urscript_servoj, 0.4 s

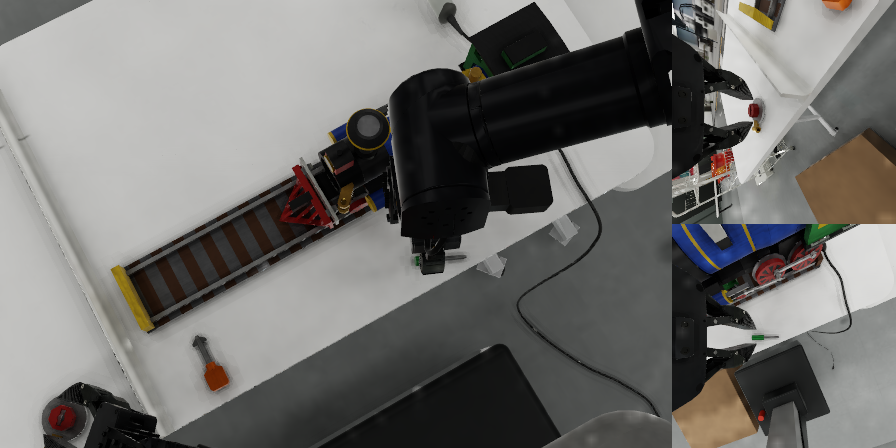R joints -71 -31 104 -92 104 -67 4, 320 -164 62, -11 -2 -99, -90 43 10, 29. L joints -54 41 -129 -94 -67 61 -67, 374 341 32, 50 50 -71, -68 74 3, 45. Camera 216 34 1101, 18 -11 -98, -52 -86 0
servoj([-1.2417, -0.5422, 1.8109, -1.6069, 1.8126, -1.1774, 0.0690]) # right
rq_move(177) # right
servoj([-0.9509, 0.7101, -2.2507, -1.6377, -1.1658, 1.0708, -1.1648]) # left
rq_move(133) # left

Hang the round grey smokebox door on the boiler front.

rq_move(173) # right
servoj([-0.9363, 0.7052, -2.2311, -1.5999, -1.1316, 1.0496, -1.1176]) # left
rq_move(131) # left
